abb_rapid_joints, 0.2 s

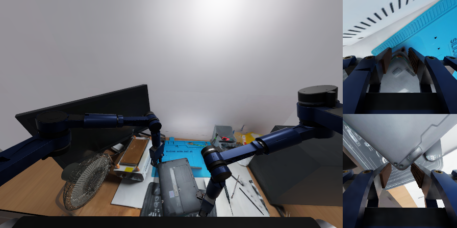R joints -18 66 -109 70 72 43, 198 -167 43, 0 -1 -100, 83 -56 0, 40. L joints 7 84 -55 89 -70 61, 429 80 44, 1 2 -100, 83 -55 0, 35. Torso joints 89. Base. Camera 17 -2 730, 82 0 -57, 0 -100 1
T_ROB_R: MoveAbsJ [-17.8,65.8,-108.6,69.7,71.7,43.2], vmax, fine, tool0;
T_ROB_R: g_MoveTo 40.1;
T_ROB_L: MoveAbsJ [7.4,84.2,-55.0,88.8,-70.2,61.2], vmax, fine, tool0;
T_ROB_L: g_MoveTo 34.5;
Set_torso [89.0];
Set_base [0.0,0.0,0.0];

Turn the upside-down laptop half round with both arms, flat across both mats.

T_ROB_R: MoveAbsJ [-18.3,69.6,-107.3,68.6,72.5,51.2], vmax, fine, tool0;
T_ROB_R: g_MoveTo 28.9;
T_ROB_L: MoveAbsJ [7.2,88.4,-47.8,87.4,-70.2,70.3], vmax, fine, tool0;
T_ROB_L: g_MoveTo 23.7;
Set_base [0.0,-0.1,0.0];
